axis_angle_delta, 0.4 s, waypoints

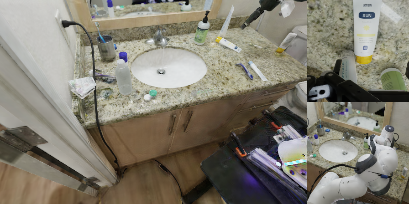R 586 -292 139, 36 11 -93, -30 95 0, 88. Camera 144 570 509, 51 -34 -79, -52 -86 3

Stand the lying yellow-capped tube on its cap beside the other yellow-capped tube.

position: 0.6 -0.5 -1.2; rotation: -0.32 0.70 0.64 1.8
